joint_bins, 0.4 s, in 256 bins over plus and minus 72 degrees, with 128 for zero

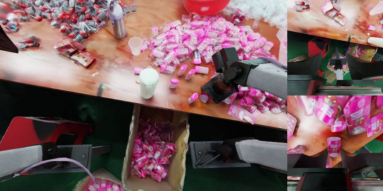R joints 7 86 44 -42 17 66, 238 -305 20, 14 -27 -95, -87 -50 1, 43. L joints 10 85 110 -87 6 10, 276 356 310, 48 -2 -88, -3 -100 1, 87. Camera 52 1 558, 34 -2 -94, -3 -100 1

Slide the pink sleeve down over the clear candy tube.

127 118 128 124 124 104 94 128 128 128 128 128 128 255
